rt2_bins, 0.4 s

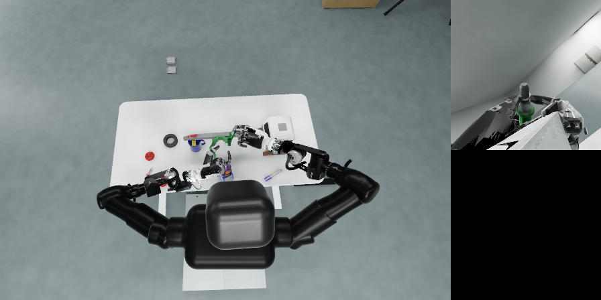R 379 -20 424, 8 89 44, 73 25 -63, 13, tips -17 124 197, -18 158 214, -29 117 165, -49 121 160, -70 124 156. L 309 22 385, 82 -44 37, -44 -89 -8, 37, tips 19 101 206, 21 168 209, 30 114 158, 51 119 153, 72 125 149. Camera 2 26 1207, 35 -1 -94, 0 -100 1

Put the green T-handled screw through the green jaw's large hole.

0 128 129 131 130 126 128 255 128 128 128 128 128 128 128 128 128 128 128 128 128 128 128 129 128 129 128 128 128 166 128 128 128 128 128 128 128 128 128 128 128 128 128 128 128
